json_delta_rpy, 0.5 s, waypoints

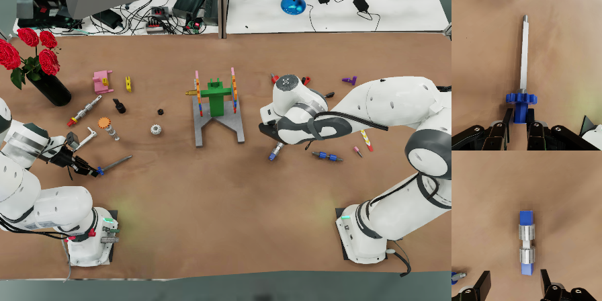R 335 -240 105, -7 -14 -99, 57 80 -15, 64. L 217 556 27, -22 -64 -74, -63 -49 61, 17. Camera -177 3 1172, 39 0 -92, -1 -100 0

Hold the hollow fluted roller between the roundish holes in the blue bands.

{"right": {"position": {"x": 6.3, "y": 10.3, "z": -17.3}, "rotation": {"roll": 2.9, "pitch": -0.3, "yaw": -0.6}, "grip": 0.75}, "left": {"position": {"x": 0.1, "y": 0.0, "z": 0.0}, "grip": 0.00}}
